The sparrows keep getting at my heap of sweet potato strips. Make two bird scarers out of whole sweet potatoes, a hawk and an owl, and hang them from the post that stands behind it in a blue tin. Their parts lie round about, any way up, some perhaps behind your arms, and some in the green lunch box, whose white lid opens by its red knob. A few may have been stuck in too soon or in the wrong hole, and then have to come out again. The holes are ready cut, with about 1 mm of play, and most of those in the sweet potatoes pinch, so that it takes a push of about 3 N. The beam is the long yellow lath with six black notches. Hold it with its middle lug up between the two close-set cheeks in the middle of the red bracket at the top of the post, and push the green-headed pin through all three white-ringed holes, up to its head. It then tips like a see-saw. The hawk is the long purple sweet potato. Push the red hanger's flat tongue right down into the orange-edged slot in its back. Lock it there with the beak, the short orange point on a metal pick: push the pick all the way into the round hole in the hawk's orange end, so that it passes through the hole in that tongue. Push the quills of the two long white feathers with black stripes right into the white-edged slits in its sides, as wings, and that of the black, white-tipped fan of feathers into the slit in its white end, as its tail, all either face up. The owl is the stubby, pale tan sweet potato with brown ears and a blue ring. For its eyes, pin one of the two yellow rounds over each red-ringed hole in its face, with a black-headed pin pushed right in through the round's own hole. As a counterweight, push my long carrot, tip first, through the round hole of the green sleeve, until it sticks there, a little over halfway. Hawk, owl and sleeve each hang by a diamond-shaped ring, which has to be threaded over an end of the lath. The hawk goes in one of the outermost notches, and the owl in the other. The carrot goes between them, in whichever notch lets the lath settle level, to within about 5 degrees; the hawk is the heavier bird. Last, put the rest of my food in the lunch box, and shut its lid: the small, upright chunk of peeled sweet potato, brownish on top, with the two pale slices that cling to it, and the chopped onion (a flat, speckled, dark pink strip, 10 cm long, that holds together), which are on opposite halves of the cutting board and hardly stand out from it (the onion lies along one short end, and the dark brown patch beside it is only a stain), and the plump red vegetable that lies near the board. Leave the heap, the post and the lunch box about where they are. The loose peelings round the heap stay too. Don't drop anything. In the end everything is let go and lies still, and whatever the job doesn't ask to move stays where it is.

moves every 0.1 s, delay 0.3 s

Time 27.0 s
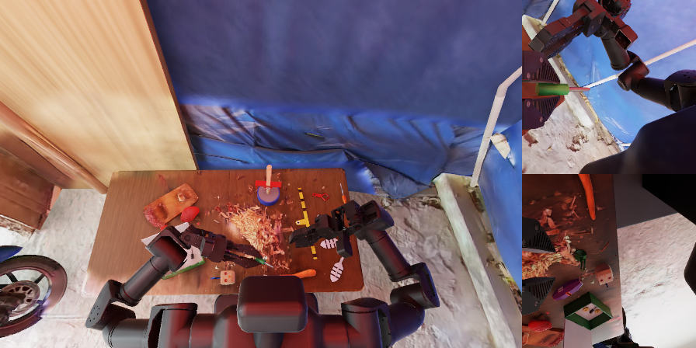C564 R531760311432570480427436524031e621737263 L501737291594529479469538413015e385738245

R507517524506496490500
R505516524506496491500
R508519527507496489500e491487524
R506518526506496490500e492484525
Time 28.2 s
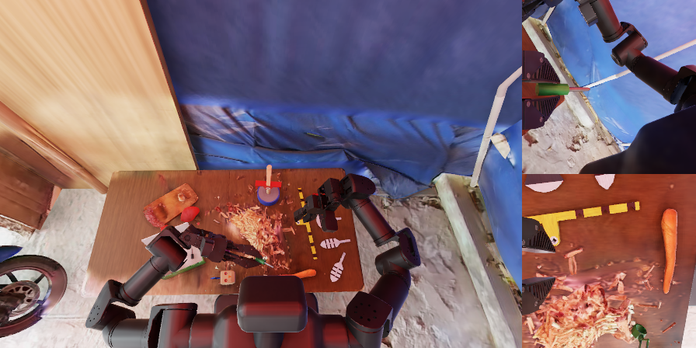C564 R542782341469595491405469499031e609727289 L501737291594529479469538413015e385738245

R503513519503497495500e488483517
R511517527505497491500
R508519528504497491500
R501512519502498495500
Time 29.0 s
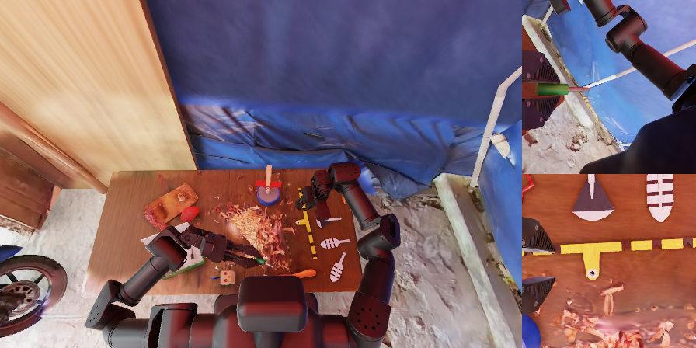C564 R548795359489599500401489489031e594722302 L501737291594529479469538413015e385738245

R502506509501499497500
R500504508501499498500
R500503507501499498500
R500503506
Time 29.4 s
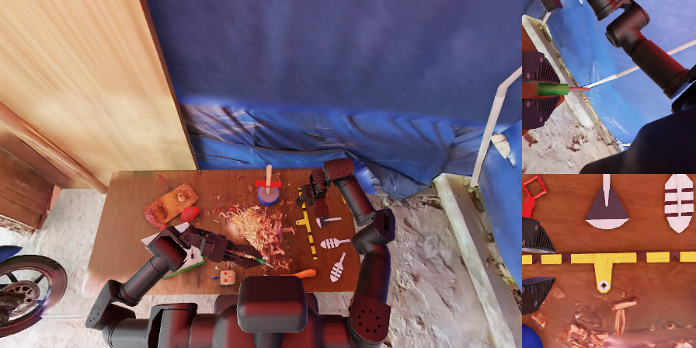C564 R551799364495600503401496487031e589719305 L501737291594529479469538413015e385738245

R500503505501499499500e497490504
R501503505501499498500e499490504
R504502505501499497500
R502501503
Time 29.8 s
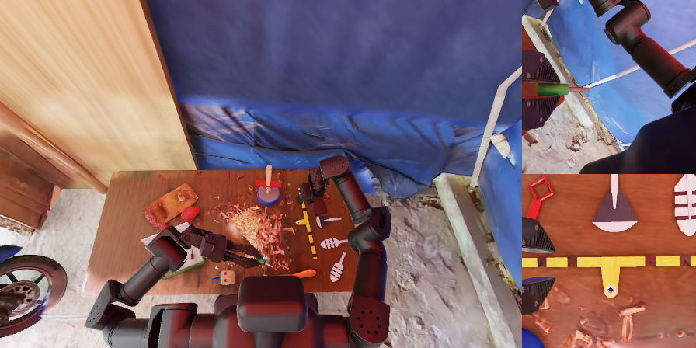C564 R551800367497600504401497486031e586717307 L501737291594529479469538413015e385738245

hold
hold
hold
R500503499
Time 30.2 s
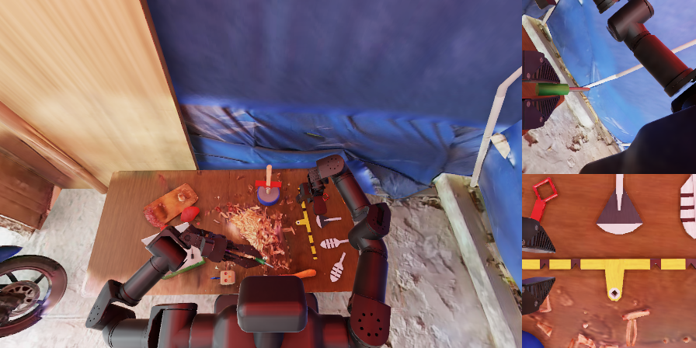C564 R551801368499600505401499485031e585715308 L501737291594529479469538413015e385738245

R500506498
R500506498
R500507497
R500507498
R501507497
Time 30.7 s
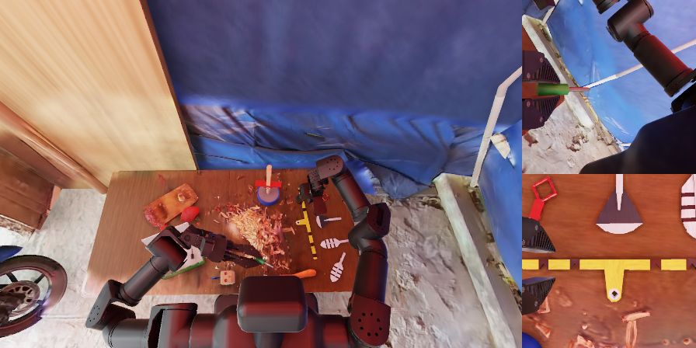C564 R551802368499600505401500485031e585715308 L501737291594529479469538413015e385738245

R501506498e505497500
R501507498e505496500
R504505499
R502506499
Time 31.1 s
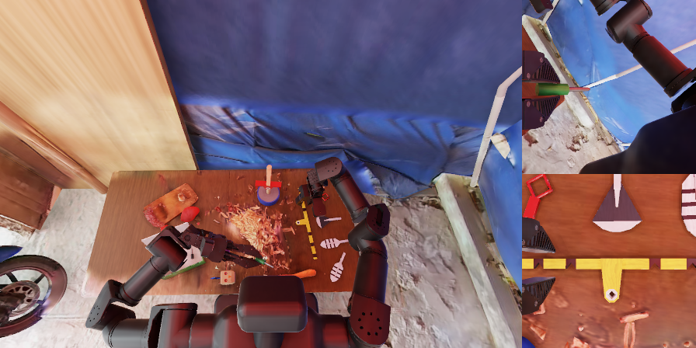C564 R551805367498600505401499485031e585716308 L501737291594529479469538413015e385738245

R501507499
R501507498
R500507498
R500507499
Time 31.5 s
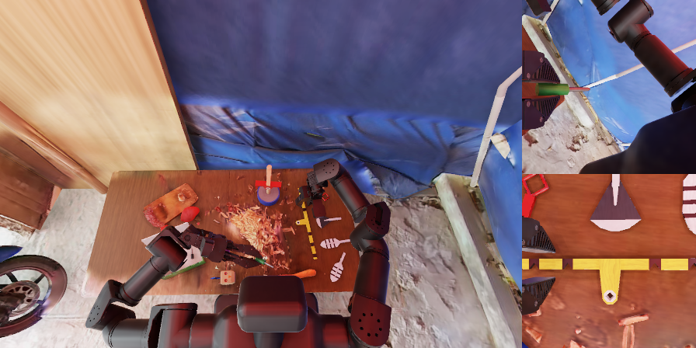C564 R551807367499600505401500485031e586715308 L501737291594529479469538413015e385738245

R499506499500500499500
R500506499
R499507499
R500507499
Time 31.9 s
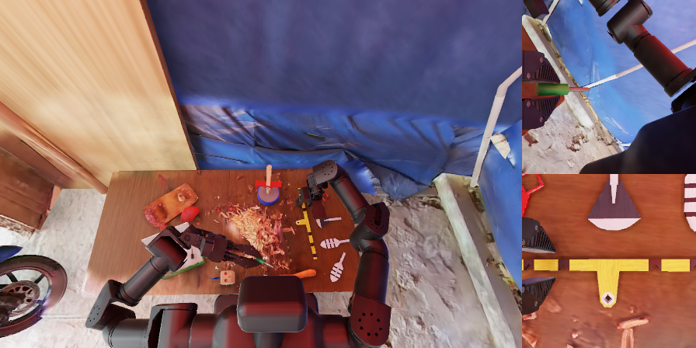C564 R552809367499600505401500485031e586716308 L501737291594529479469538413015e385738245

R499506499e500496501
R500504499e500495501
R503502500
R502502501
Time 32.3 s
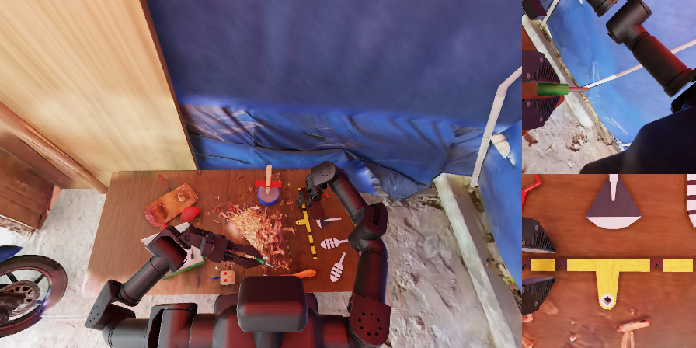C564 R551811367499600505401500485031e585716308 L501737291594529479469538413015e385738245

R500503500
R500503500
R499503500
R500503499
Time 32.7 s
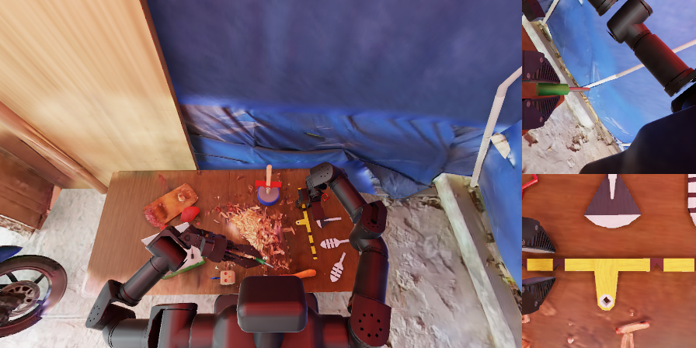C564 R552813367500600505401500485031e585715308 L501737291594529479469538413015e385738245

R500503499
R500504499
R500500500
hold
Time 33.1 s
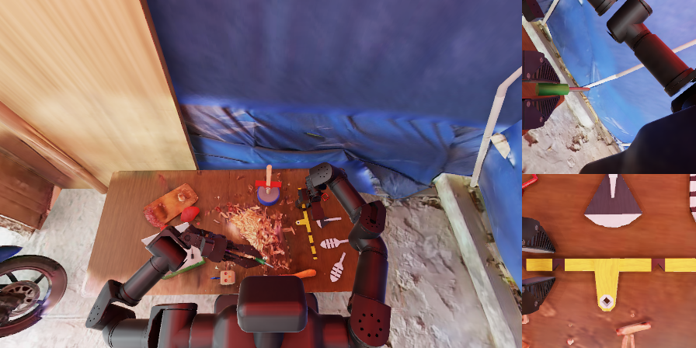C564 R552813367500600505401500485031e584716308 L501737291594529479469538413015e385738245

R500499499
hold
hold
hold
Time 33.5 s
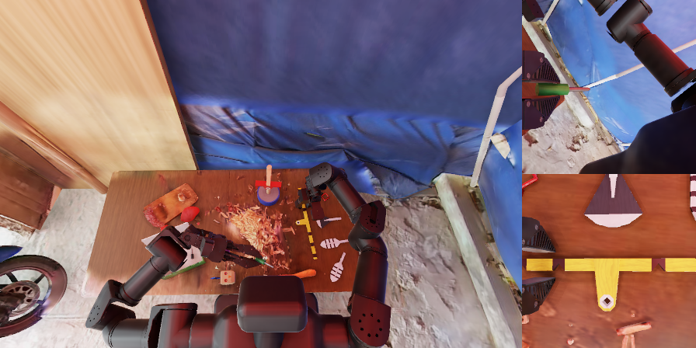C564 R552813367500600505401501485032e584716308 L501737291594529479469538413015e385738245

hold
R500500500500500501468
R500499500500500501468
R501499501500500500477
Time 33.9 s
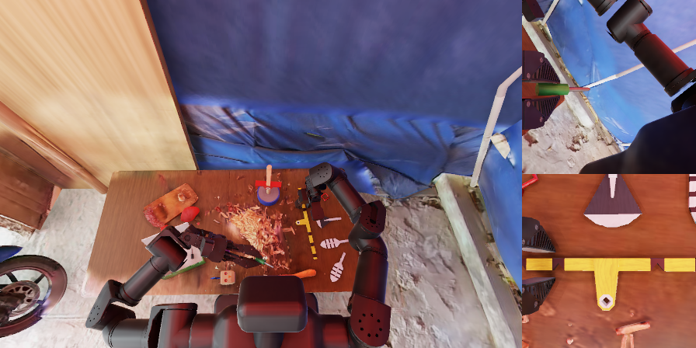C564 R551813367500600505401501485032e584716308 L501737291594529479469538413015e385738245

R499500500500500500486
R499500500500500500486
R499500500500500500486
hold
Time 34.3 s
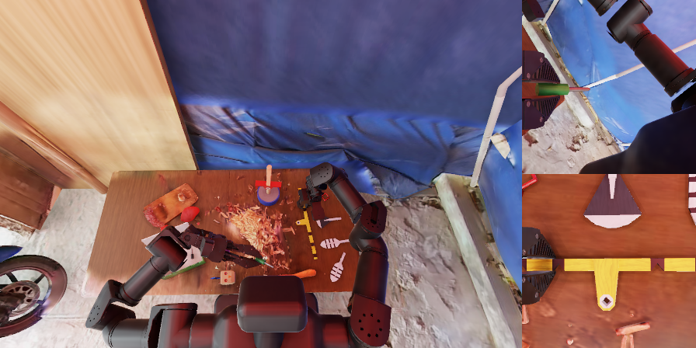C564 R552813367499600505401500485015e585715308 L501737291594529479469538413015e385738245

hold
R498485500502502502490 L500500504496498499490
R497470500503503503490 L501501507493495497490
R498466500503503504490 L501501508492494497490
R494466500506507508490 L501501509490493497490
R492465499509510511490 L501501512488492496490
R495467497510511512490 L501502512487491496490
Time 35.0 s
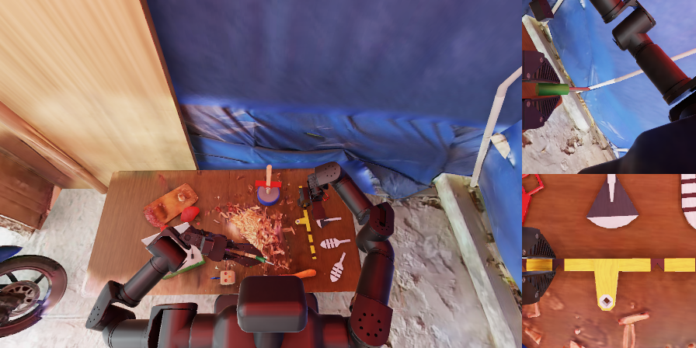C564 R551806367498600508401498488015e592715305 L501738292595525481473533409015e385738244

R492469496510511512490 L501503513487491496490
R492470496510511512490 L501502512488491496490
R492470495510511512490 L501502512488491495490
R493473495509511512490 L501502511487491496490
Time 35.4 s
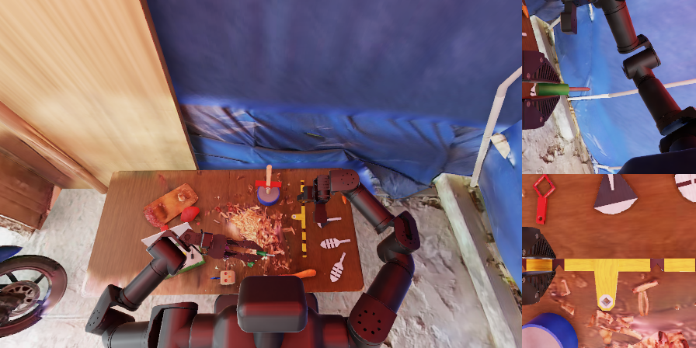C564 R548792367486597522401485502015e608715296 L502738297598518489486517403015e386739241

R493477495509511512490 L501502511487491496490
R493481496510511511490 L501501511488492496490e506507491
R493483495510511511490 L501501511488492495490e507509491
R492485495509511512490 L501500512488491495490
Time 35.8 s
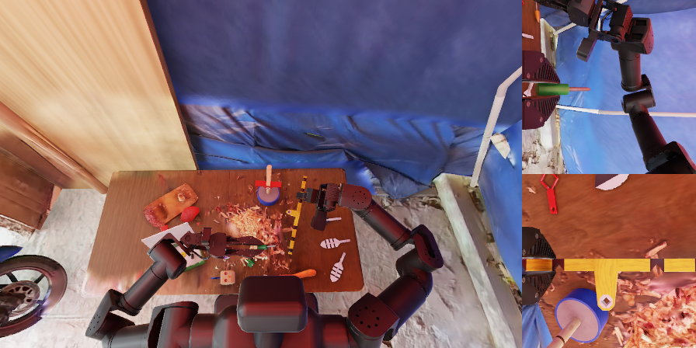C564 R545780367475589539407467515015e621715284 L503739302599512499499499400015e386740237

R492487495509511512490 L501502512487491496490
R492488494509511511490 L501502511487492496490
R492489493509511511490 L501501511488492496490
R491490494509511511490 L501501511488491496490
